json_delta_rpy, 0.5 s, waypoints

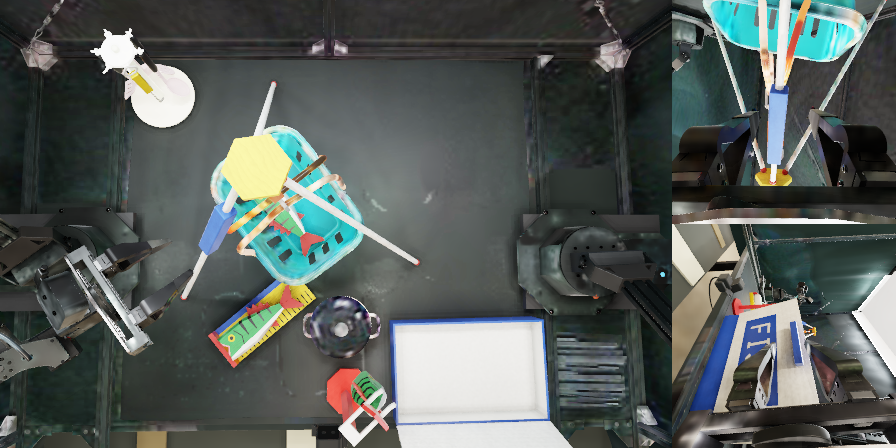R -389 -302 191, 41 91 2, -5 0 100, 43. L 1 213 285, 55 -77 -32, 79 61 -10, 44. Camera -1 3 888, 9 -1 -100, 0 -100 1

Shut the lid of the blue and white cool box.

{"right": {"position": {"x": 18.1, "y": 7.4, "z": 7.3}, "rotation": {"roll": 0.3, "pitch": -0.1, "yaw": -0.1}, "grip": 0.64}, "left": {"position": {"x": 0.1, "y": 0.0, "z": -0.1}, "rotation": {"roll": 0.1, "pitch": 0.0, "yaw": 0.0}}}
